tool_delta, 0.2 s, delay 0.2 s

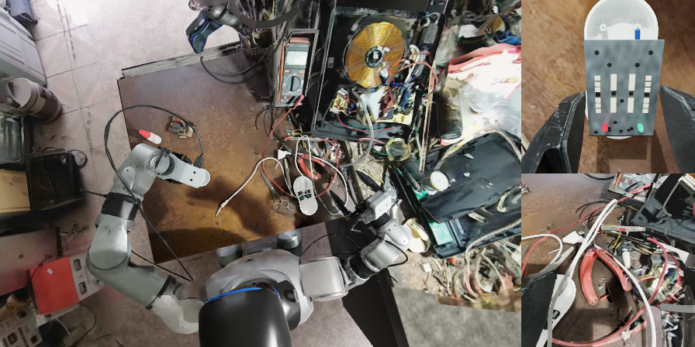R 229 599 23, -57 27 77, 81 4 59, 82. L -209 650 58, 16 98 -7, -37 0 -93, 43. Camera 705, 1 100 8, 100 -1 0

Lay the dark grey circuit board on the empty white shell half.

R500500500500500500500 L499501505499500500494
